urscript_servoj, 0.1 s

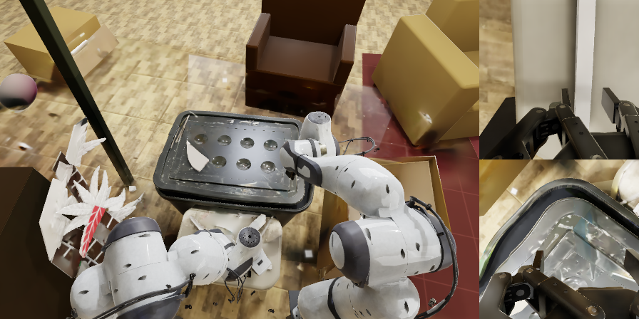R joints 6 -5 -2 -135 -1 130 -28, 490 -290 203, 0 0 -100, -50 86 0, 88. L joints -93 18 23 -148 -25 163 45, 179 -68 -1, 1 0 -100, 100 -8 1, 40. Camera -95 -40 1177, 56 0 -83, -1 -100 -1
servoj([0.1126, -0.0788, -0.0399, -2.3517, -0.0142, 2.2750, -0.4820]) # right
rq_move(0) # right
servoj([-1.6248, 0.3055, 0.3948, -2.5918, -0.4368, 2.8490, 0.7925]) # left
rq_move(138) # left

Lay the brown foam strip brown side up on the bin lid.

servoj([-1.6051, 0.3206, 0.3727, -2.5849, -0.4588, 2.8584, 0.8118]) # left
